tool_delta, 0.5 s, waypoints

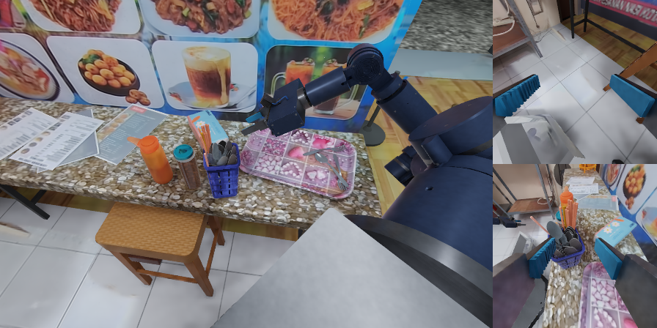R 4 425 499, -80 59 11, 20 8 98, 51. L -652 840 11, -51 66 55, 75 3 66, 91. Base. Head -42 50. Camera 682, 0 76 64, 100 1 0

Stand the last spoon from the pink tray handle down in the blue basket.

R271630482465430567499 L500500500 B500500500
